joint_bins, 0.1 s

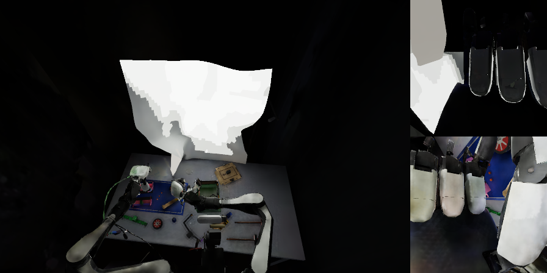R joints -19 -103 68 88 26 148, 464 125 115, 28 -8 -96, -39 -92 -4, 24, tips 44 97 68, 47 47 75, 26 76 6, 41 75 -7, 54 72 -21. L joints 27 -26 55 -57 -15 104, 468 337 203, 20 -62 -76, 98 12 17, 94, tips 39 -131 70, 39 -9 76, 25 -71 7, 30 -78 -18, 50 -69 -22. Camera -42 23 1209, 64 -3 -77, -3 -100 1

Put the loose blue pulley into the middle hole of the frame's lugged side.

127 126 126 133 128 130 79 128 128 128 128 128 128 128 128 128 128 128 128 128 128 128 128 128 128 128 128 128 255 128 128 128 128 128 128 128 128 128 128 128 128 128 128 128
